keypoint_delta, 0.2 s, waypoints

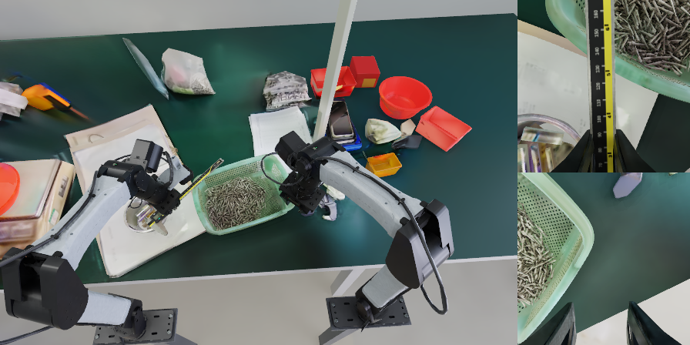R 84 727 391, -13 99 6, 80 14 -58, 37. L -254 742 414, 20 94 26, 76 2 -65, 16. Camera 882, -2 82 57, 100 2 0

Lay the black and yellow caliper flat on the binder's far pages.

R523511499506498520522500529 L456496536493496517517497496
